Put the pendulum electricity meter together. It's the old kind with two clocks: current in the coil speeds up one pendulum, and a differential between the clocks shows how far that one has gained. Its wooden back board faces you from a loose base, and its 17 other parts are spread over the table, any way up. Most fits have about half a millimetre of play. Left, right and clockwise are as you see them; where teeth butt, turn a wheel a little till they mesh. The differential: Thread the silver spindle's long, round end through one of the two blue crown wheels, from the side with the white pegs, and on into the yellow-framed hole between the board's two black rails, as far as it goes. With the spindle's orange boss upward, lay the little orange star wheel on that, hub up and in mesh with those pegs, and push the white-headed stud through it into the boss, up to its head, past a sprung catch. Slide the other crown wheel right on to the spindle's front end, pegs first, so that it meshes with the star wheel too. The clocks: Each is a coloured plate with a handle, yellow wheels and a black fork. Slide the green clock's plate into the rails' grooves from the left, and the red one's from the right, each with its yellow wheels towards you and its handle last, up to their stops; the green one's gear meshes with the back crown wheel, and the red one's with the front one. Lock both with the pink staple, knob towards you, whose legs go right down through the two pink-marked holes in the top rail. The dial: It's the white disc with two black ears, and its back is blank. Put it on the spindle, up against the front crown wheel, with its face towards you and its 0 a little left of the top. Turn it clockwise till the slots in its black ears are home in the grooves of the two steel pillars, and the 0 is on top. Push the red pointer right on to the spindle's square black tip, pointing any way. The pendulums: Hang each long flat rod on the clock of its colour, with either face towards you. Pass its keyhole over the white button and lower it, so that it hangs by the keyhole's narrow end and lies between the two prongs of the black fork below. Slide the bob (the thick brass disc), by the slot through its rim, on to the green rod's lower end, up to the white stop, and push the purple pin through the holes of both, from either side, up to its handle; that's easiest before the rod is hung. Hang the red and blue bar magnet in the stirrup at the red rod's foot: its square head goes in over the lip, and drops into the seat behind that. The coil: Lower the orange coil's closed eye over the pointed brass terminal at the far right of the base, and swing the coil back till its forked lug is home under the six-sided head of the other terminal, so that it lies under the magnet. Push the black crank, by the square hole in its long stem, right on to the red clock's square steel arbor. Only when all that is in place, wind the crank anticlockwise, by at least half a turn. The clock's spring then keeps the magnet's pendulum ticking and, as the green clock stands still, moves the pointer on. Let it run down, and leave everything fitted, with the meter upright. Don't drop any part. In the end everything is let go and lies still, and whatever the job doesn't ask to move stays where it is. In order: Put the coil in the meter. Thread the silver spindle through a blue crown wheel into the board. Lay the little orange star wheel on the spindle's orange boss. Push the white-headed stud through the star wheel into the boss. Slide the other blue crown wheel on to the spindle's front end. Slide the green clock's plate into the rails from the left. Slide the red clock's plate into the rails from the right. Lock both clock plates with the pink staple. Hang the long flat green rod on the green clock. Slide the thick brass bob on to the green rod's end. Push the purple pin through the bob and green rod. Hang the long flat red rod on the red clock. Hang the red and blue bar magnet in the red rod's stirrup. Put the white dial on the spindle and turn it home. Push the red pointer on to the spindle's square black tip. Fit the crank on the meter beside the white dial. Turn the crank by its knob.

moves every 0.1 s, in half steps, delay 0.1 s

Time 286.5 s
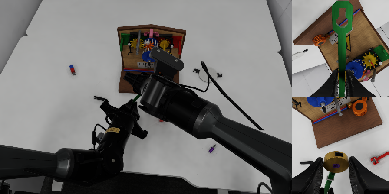C560 R502626325494579561588533465030 L490638317522543588426449543007

R487514493
R491510495
R491510495
R489510495
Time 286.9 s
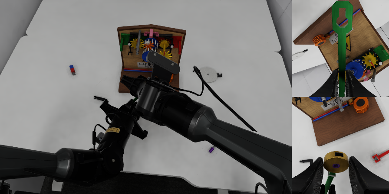C560 R501628324494579561588533465030 L490638317522543588426449543007

R492510497
R494508497
R496506498
R496506498
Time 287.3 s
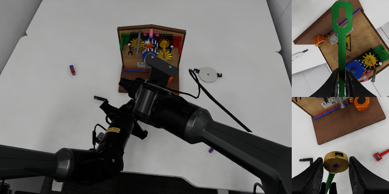C560 R500629323494579561588533465030 L490638317522543588426449543007

R496506498
R496504498
R496504498
R496504498
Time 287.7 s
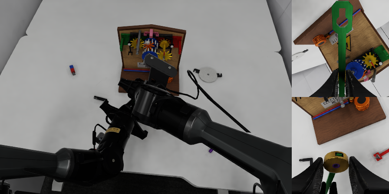C560 R499630323495579561588533465030 L490638317522543588426449543007

R498502498
R498502498
hold
hold
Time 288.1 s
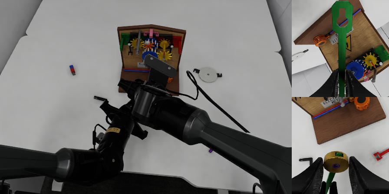C560 R499630323495579561588533465030 L490638317522543588426449544007

hold
R498500500500498500516
R498500500500498500516
R498500500500500500514
R504502500 L498496502
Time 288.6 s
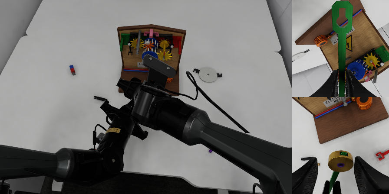C560 R498630323493578562588534466044 L490639317523544587426450544007

R508502499 L498496502
R508502501 L498496502
R506502501 L498496502
R506502501 L498496502
R506502501 L498496502
R504500502 L498496502
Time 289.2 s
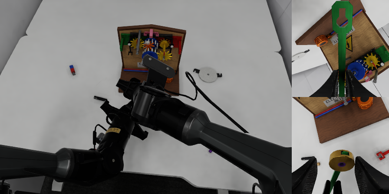C560 R498630323493578562588534466045 L490639317523544587426450544007

L498496502
L498496502
hold
R506488499
R512478497
